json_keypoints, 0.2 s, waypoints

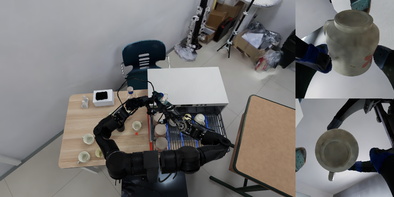R 363 -76 361, 83 55 2, -36 52 78, 91. L 389 -68 369, 45 -78 -43, 20 56 -81, 66. Camera -129 16 1263, 50 -2 -87, -7 -100 -2
{"right": {"points": [263.4, -142.1, 358.6, 383.3, -104.4, 317.7, 343.5, -47.2, 403.8]}, "left": {"points": [335.3, 25.8, 420.3, 397.9, -44.2, 334.0, 380.7, -92.2, 403.6]}}

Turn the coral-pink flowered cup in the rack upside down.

{"right": {"points": [263.4, -142.1, 359.0, 375.7, -93.8, 333.0, 351.1, -57.5, 386.8]}, "left": {"points": [335.3, 25.8, 420.3, 393.9, -55.4, 350.4, 384.8, -80.8, 387.1]}}
